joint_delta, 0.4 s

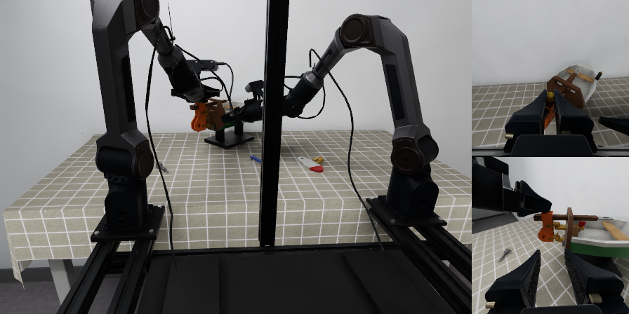R joints 36 114 -56 -27 -38 17, 376 70 136, 55 78 -29, 81 -58 -1, 40. L joints -24 91 -44 -35 -26 23, 429 165 191, 93 -11 -36, -12 -99 0, 11. Camera -560 126 375, 92 -8 -37, -8 -100 0

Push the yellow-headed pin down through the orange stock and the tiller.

R500500500500500500501 L500504503505490493489
